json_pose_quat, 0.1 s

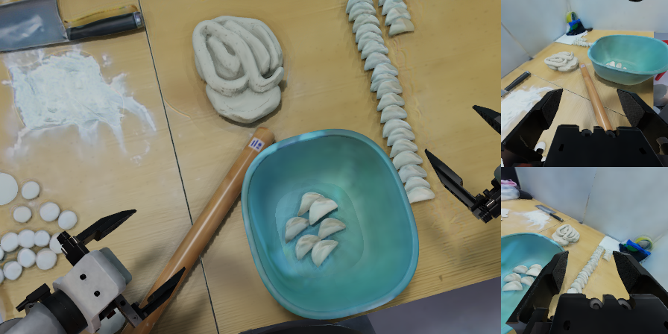R 220 -251 200, 90 37 -25, 43 -86 28, 64. L 198 96 141, 45 -78 -44, -89 -45 -11, 82. Camera 114 5 723, 24 -6 -97, -26 -97 0
{"right": {"position": [0.220, -0.251, 0.200], "rotation": [0.031, -0.744, -0.263, -0.613], "gripper": 0.064}, "left": {"position": [0.198, 0.096, 0.141], "rotation": [0.237, 0.707, -0.470, 0.473], "gripper": 0.082}}

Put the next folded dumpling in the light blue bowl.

{"right": {"position": [0.220, -0.253, 0.198], "rotation": [0.028, -0.746, -0.260, -0.613]}, "left": {"position": [0.199, 0.096, 0.141], "rotation": [0.237, 0.706, -0.469, 0.474]}}
